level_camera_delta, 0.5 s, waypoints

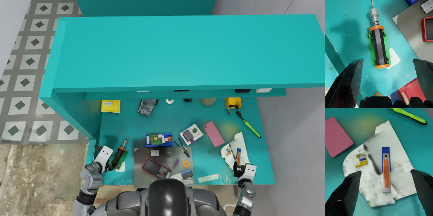R 416 1098 164, 15 55 82, 98 1 -19, 59. L -229 1015 168, 27 86 42, 84 0 -54, 59. Camera 1188, 1 92 39, 100 -1 0

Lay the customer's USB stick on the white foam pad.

R502492501501501500501 L500500500500500500501
